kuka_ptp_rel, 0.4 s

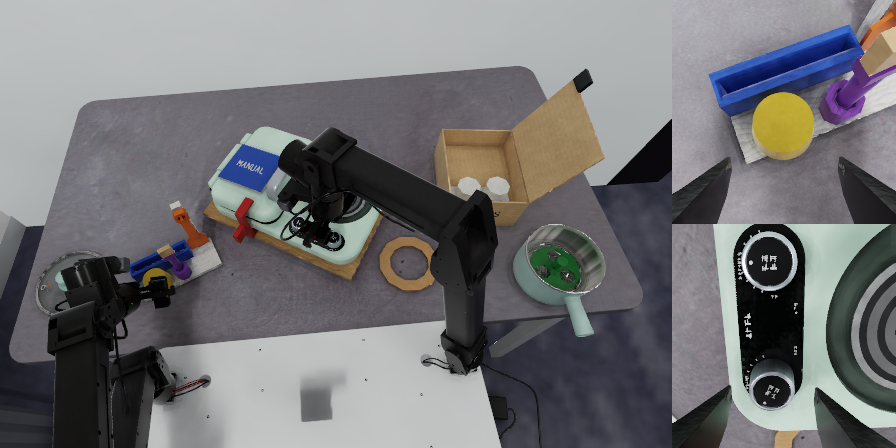R joints 45 107 99 -80 1 -11, 258 -58 144, 3 1 -100, 83 -56 2, 49. L joints 17 31 27 -50 8 11, 182 331 93, 57 3 -82, 4 -100 0, 65. Camera -146 -44 865, 50 -3 -87, -9 -100 -1

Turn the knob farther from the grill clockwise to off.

R: PTP_REL {A1 -0.09, A2 -0.37, A3 -1.10, A4 -0.87, A5 0.23, A6 -5.89}
R: GRIP(49.9)
L: GRIP(66.0)
